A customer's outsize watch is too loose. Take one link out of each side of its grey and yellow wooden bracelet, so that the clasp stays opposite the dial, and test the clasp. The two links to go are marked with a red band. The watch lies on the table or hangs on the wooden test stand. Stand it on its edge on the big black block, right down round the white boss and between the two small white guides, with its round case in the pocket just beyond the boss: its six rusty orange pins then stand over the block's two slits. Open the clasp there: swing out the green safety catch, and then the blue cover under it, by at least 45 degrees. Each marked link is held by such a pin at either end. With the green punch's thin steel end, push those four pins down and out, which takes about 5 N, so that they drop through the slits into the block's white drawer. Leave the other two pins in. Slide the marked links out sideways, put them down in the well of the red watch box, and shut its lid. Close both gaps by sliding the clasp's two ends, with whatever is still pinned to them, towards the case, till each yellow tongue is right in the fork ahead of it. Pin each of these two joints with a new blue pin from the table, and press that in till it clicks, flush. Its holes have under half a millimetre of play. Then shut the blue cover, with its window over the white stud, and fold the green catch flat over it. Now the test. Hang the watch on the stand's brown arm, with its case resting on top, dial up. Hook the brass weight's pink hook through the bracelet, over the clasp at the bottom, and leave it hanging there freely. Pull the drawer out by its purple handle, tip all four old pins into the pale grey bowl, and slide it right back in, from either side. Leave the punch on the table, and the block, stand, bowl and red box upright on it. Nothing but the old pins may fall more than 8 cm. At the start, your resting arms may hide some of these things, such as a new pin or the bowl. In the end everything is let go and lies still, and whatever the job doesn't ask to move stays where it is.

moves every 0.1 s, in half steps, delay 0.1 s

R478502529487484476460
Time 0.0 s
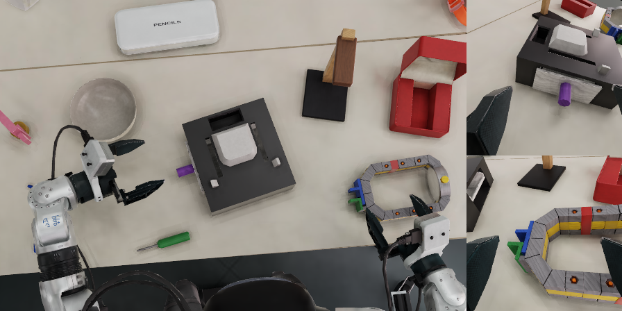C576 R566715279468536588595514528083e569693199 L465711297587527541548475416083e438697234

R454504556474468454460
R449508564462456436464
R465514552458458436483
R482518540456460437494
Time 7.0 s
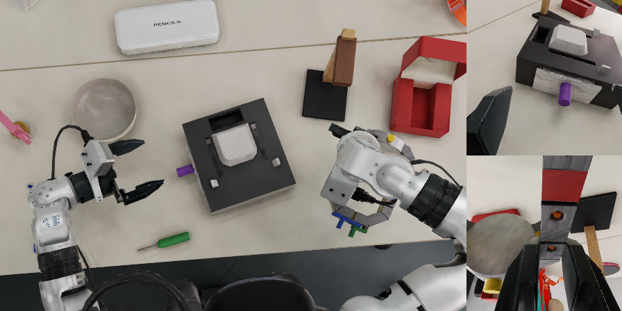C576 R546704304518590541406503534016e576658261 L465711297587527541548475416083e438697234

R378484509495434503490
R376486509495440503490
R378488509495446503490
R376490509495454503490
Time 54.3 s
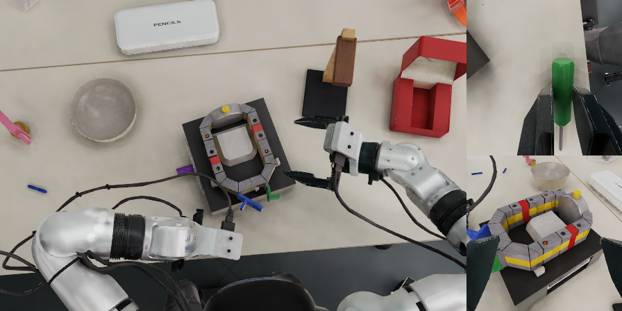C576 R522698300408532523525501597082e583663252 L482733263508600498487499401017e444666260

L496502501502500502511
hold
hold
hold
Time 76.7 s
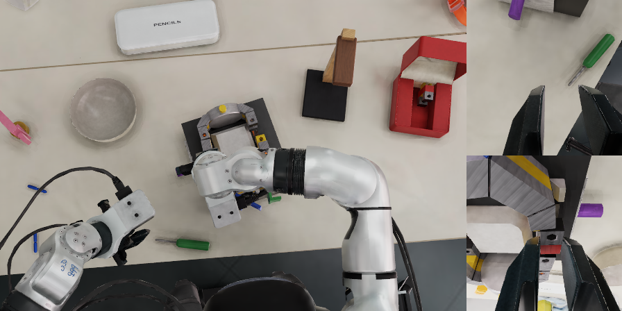C576 R489713295489594531405499470016e538661278 L462708270541587528556500417028e429653218

R497498495
R492498497
R483498494
R475498492
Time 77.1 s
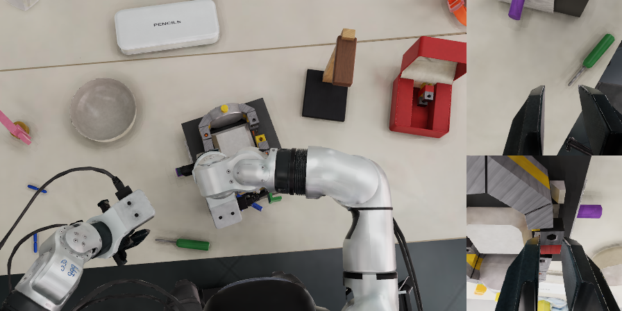C576 R489713295491594531405501470016e537661278 L462708270541587528556500417028e429653218

R479496493
R483496494
R485496490497496506490
R485496490497496506490
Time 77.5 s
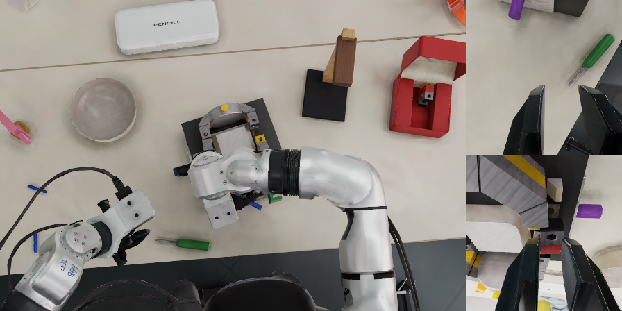C576 R488713295493594532405503470016e536661278 L462708270541587528556500417028e429653218

R485496490497496506490
R485496492497498506490
R485496492497496506490
R489496492
R508498503
R515500510505504495490
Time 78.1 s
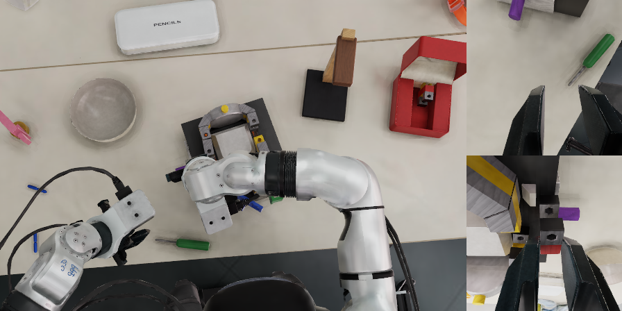C576 R484713292487595529406497466016e535661278 L462708270541587528556500417028e429653218

R511500510503504494490
R507500509
R507500509
R507500507
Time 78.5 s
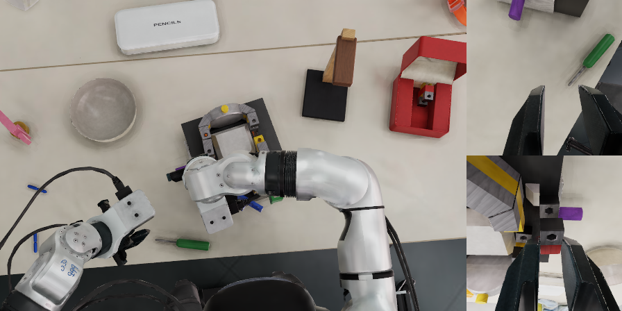C576 R484713293488595529406498467016e535661277 L462708270541587528556500417028e429653218

R507500505
R505500505
R505500505
R505500505
R504500503
R504500503
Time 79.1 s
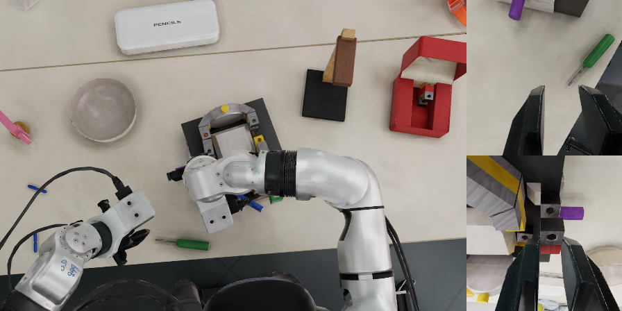C576 R485712293488595529406499467015e535660277 L462708270541587528556500417028e429653218

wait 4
R502478502
R502456500
R502428500
R498414498
R527440496495500509490
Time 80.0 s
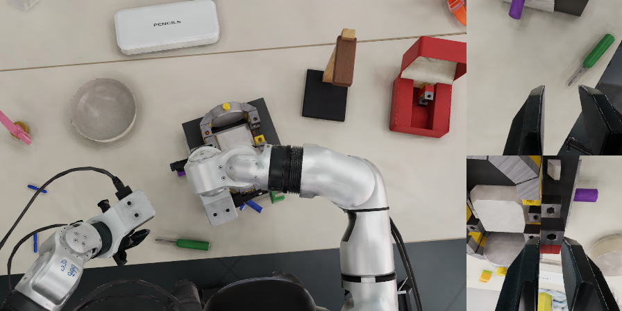C576 R488702296494594534405505471015e539655277 L462708270541587528556500417028e429653218

R572468508496506512490e580470491
R601490514499510510490e605480486
R598504507497506508490
R599510512497506508490
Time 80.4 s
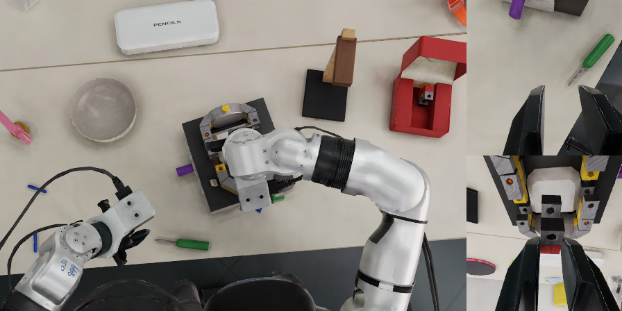C576 R507696302496593537402503482015e552651273 L462708270541587528556500417028e429653218

R599516516499506506490
R598516520501506506490
R598518522501506506490
R599520526501506506490
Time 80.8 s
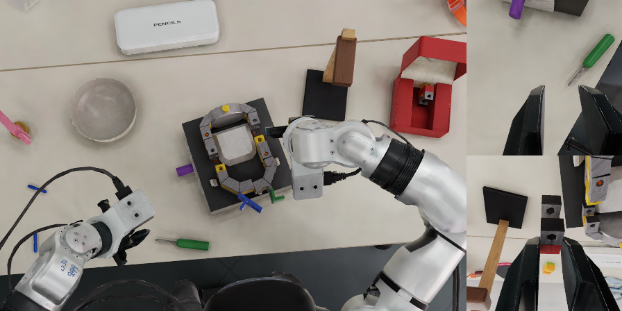C576 R530697306500593537400502493015e567652267 L462708270541587528556500417028e429653218

R601522530503506505490
R603524530503508505490
R603528532503508505490
R603532532503508505490
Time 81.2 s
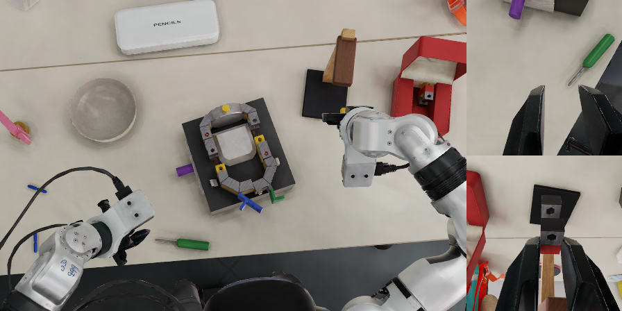C576 R552701312504592540400503504015e575654261 L462708270541587528556500417028e429653218

R606532535503510505490
R606534537503510505490
R606536537505512507490e496530516
R606542537505512505490e486534526
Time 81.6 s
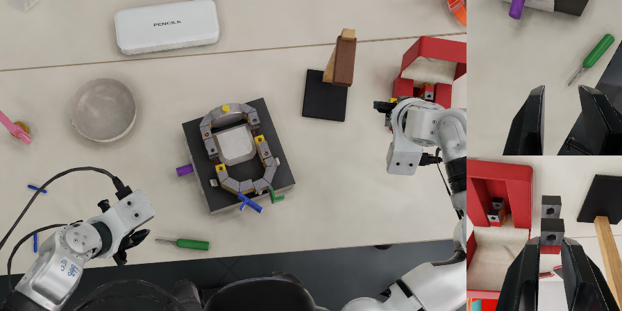C576 R574707318509591541401503514015e576657261 L462708270541587528556500417028e429653218

R606544539505510505490
R563526529505504505490
R533516507
R500506500
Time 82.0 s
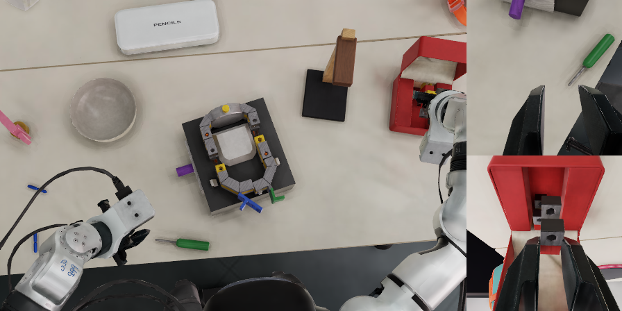C576 R589711323511589543402502521015e573661265 L462708270541587528556500417028e429653218

R488508500499494504490
R486508502499494504490
R486508500497496504490
R492506501
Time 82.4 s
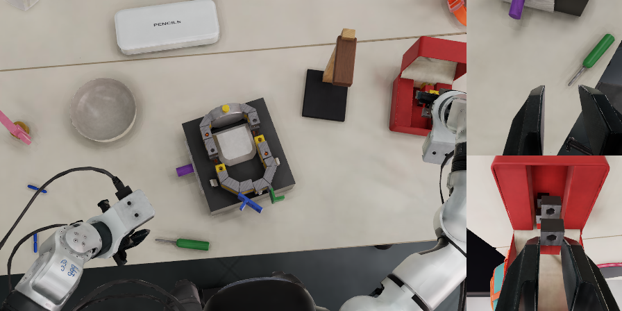C576 R588712323509590544402501519015e573661265 L462708270541587528556500417028e429653218

R494504499
hold
hold
hold
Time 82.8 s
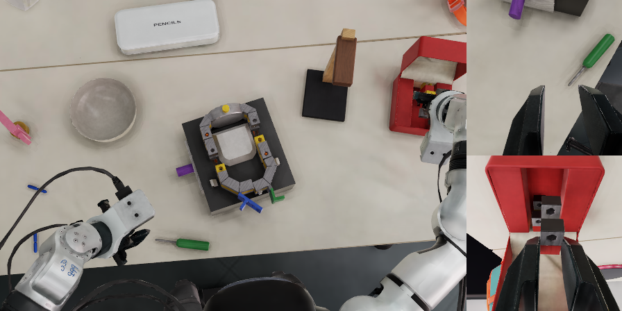C576 R587712323509590543402501519015e573661265 L462708270541587528556500417028e429653218

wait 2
R498512500504498501490
R496524499506496501490
R490532503506496503490
R487526506504496503490
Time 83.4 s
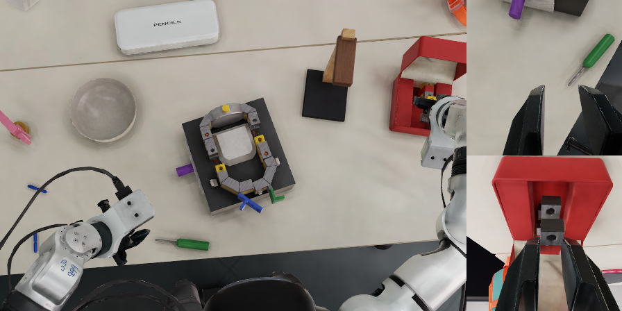C576 R588716321509590543402501517015e574663264 L462708270541587528556500417028e429653218

R486518502
R480514497
R482514500
R490514503
